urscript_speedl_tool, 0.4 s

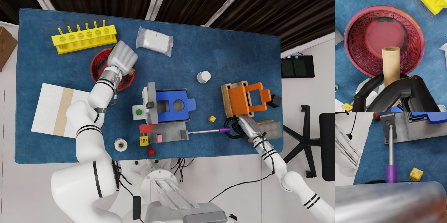R 494 885 -19, -74 65 -16, -6 17 98, 19, tips -9 99 115, -28 116 144, -26 72 85, -38 80 64, -56 81 57. L 40 823 220, 17 97 -15, 57 3 82, 25, tips 22 96 110, 48 124 136, 41 79 83, 54 82 67, 68 86 54. Camera 949, 25 97 6, 97 -25 0

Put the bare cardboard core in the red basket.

speedl(in_tool([0.000, 0.000, 0.000, 0.00, 0.00, 0.00]), a=5) # right
rq_move(255) # right
set_thumb([0.000, 0.000, 0.000]) # right
set_index([0.000, 0.000, 0.000]) # right
set_middle([0.000, 0.000, 0.000]) # right
set_ring([0.000, 0.000, 0.000]) # right
set_little([0.000, 0.000, 0.000]) # right
speedl(in_tool([0.029, -0.025, 0.012, -0.04, -0.07, -0.12]), a=5) # left
rq_move(250) # left
set_thumb([0.000, 0.000, 0.000]) # left
set_index([0.000, 0.000, 0.000]) # left
set_middle([0.000, 0.000, 0.000]) # left
set_ring([0.000, 0.000, 0.000]) # left
set_little([0.000, 0.000, 0.000]) # left
